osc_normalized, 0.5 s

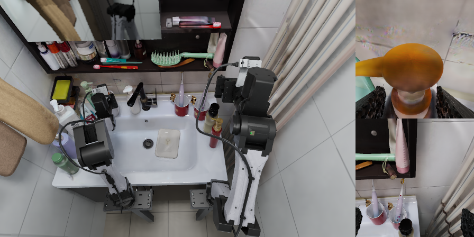R 265 -221 483, 93 -8 -37, -9 -100 0, 94. L 487 326 144, 91 24 -33, 26 -97 3, 48. Camera -160 -32 946, 53 -1 -85, -2 -100 -1

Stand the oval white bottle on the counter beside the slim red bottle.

[0.000, 0.000, 0.000, 0.000, 0.000, 0.000, -1.00, 0.003, 0.008, 0.005, -0.002, -0.006, 0.005, 0.04]
